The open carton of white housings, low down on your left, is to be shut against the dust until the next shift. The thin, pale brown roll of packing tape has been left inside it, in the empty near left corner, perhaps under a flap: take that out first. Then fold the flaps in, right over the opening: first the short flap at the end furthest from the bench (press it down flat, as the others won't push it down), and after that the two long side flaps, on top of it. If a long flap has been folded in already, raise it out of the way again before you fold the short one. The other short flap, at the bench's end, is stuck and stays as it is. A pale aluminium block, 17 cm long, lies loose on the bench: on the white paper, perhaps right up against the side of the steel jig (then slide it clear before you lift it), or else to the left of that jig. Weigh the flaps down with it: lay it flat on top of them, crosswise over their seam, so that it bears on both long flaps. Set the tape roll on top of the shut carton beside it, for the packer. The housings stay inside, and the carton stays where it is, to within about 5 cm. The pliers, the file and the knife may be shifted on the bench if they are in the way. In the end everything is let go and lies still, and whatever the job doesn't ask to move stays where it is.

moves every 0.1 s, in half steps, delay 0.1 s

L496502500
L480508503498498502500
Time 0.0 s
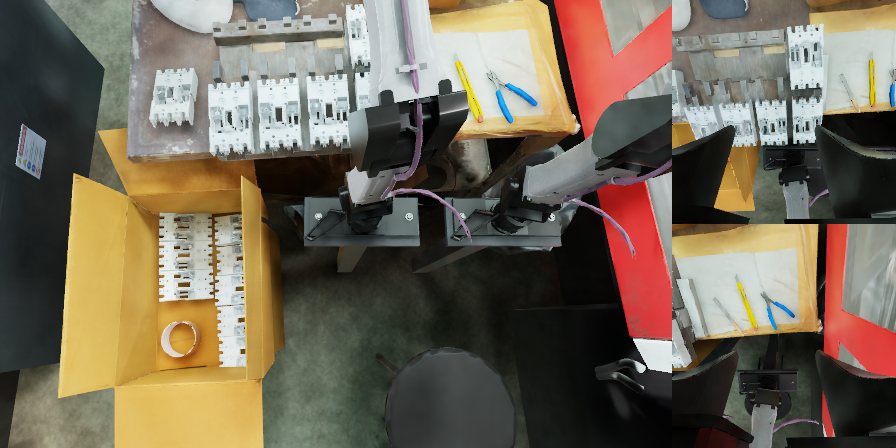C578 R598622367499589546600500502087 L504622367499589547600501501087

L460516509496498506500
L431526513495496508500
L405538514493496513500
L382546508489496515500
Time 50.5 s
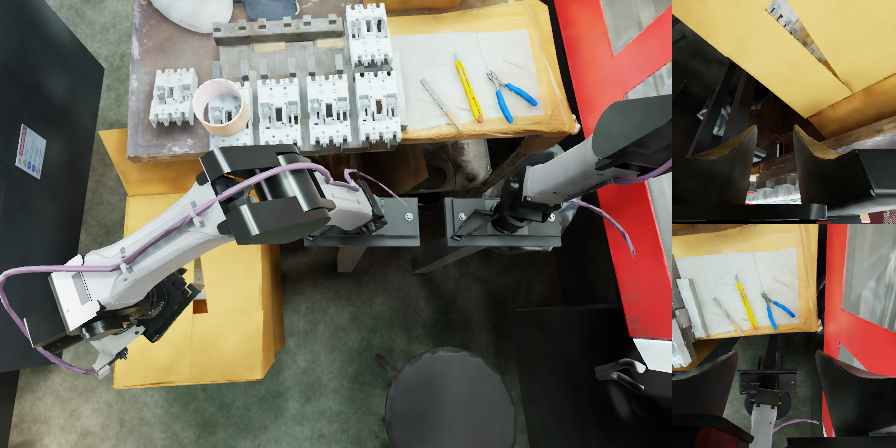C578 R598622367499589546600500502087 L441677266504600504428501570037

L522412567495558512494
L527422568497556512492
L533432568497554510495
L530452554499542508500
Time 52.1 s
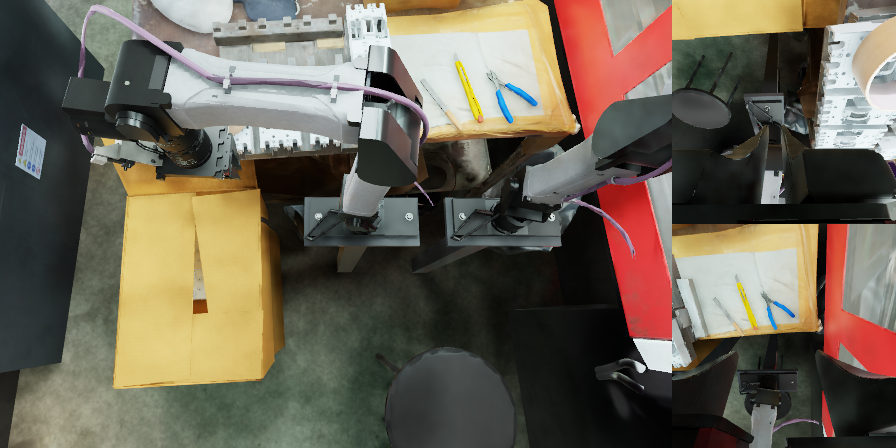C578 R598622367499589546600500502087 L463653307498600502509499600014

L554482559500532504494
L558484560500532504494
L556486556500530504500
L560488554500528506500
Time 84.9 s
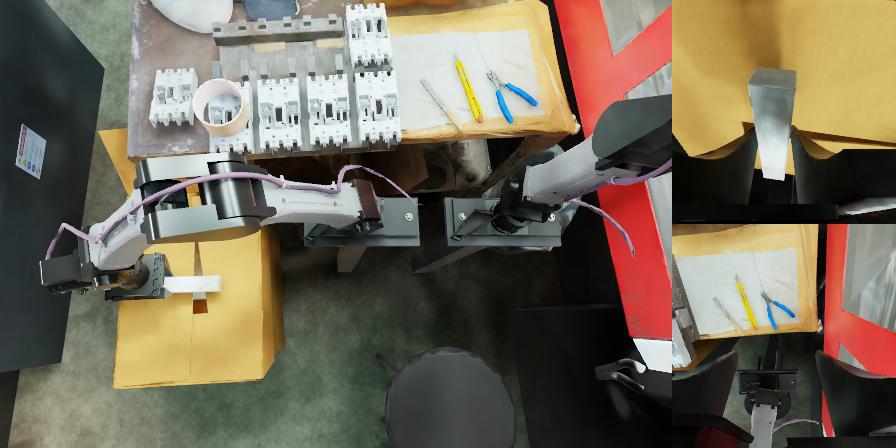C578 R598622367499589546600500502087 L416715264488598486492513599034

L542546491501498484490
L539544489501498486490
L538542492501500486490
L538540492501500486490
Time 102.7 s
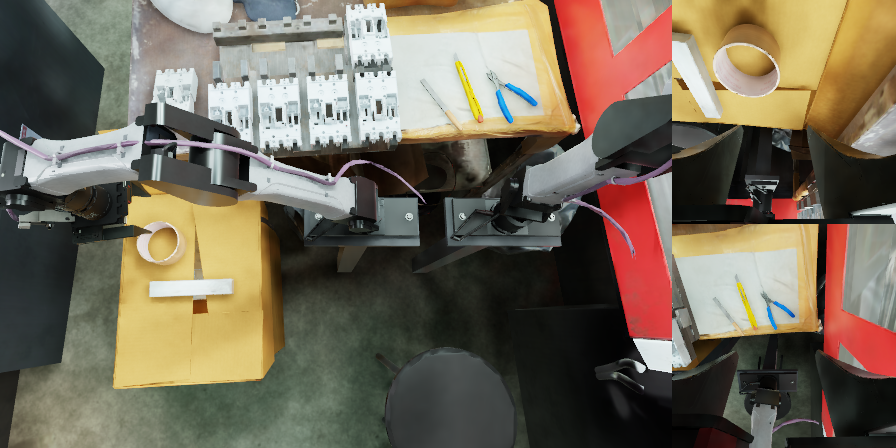C578 R598622367499589546600500502087 L412692296505600501487500599070

L488462501501500512500
L492470503501500508500
L496484502
hold
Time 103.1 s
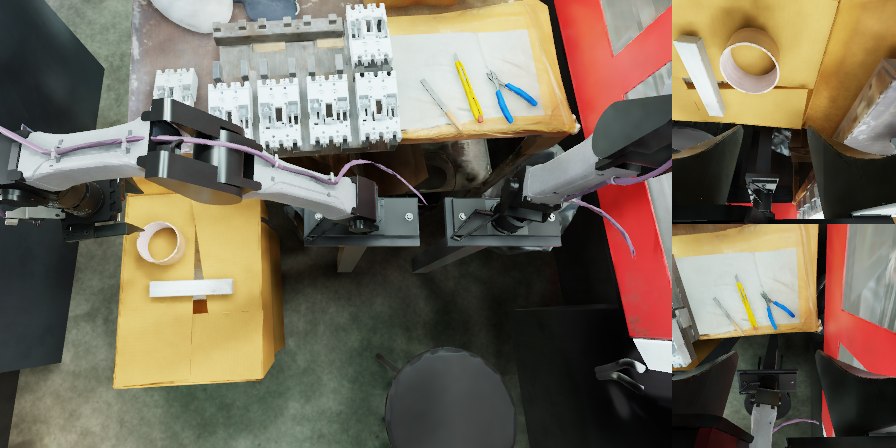C578 R598622367499589546600500502087 L410687296500600500487499599070

hold
hold
hold
hold
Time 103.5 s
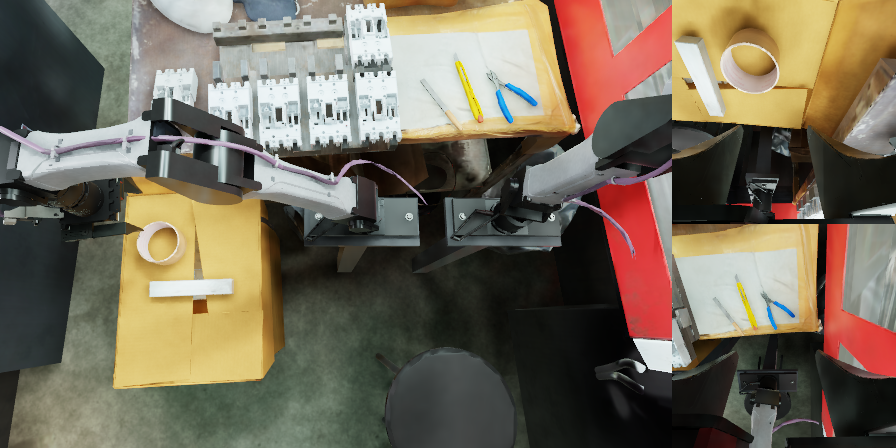C578 R598622367499589546600500502087 L410687296500600500487500599070

hold
hold
hold
hold
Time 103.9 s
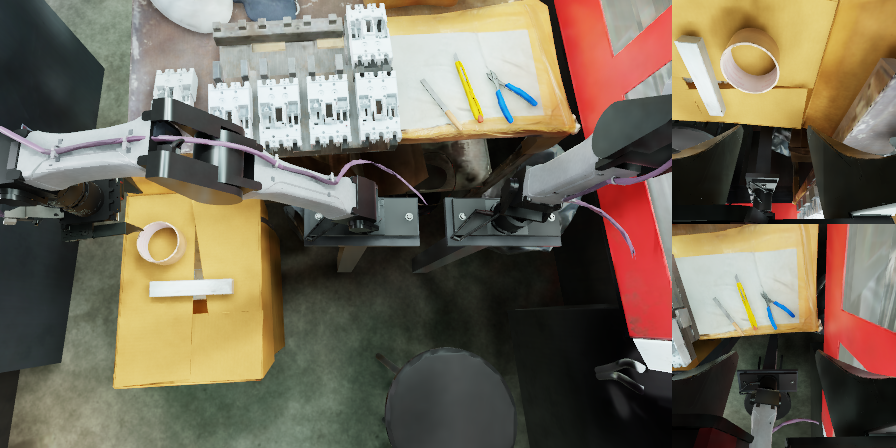C578 R598622367499589546600500502087 L410687296500600500487500599070

hold
hold
hold
hold
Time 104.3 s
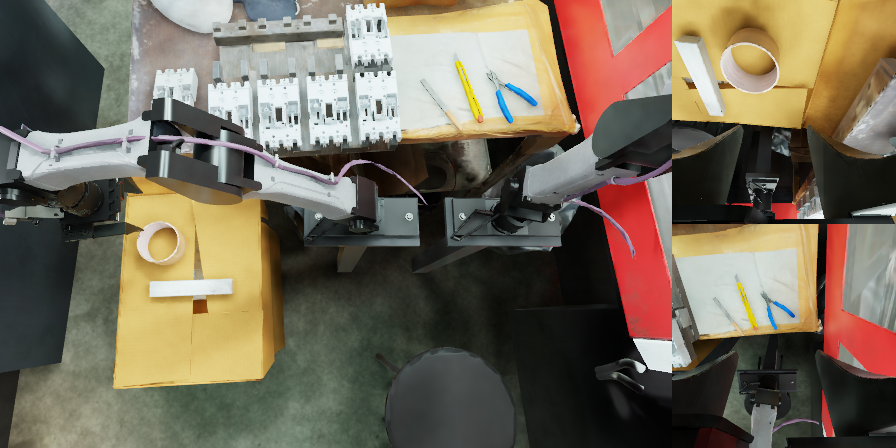C578 R598622367499589546600500502087 L410687296500600500487500599070

done
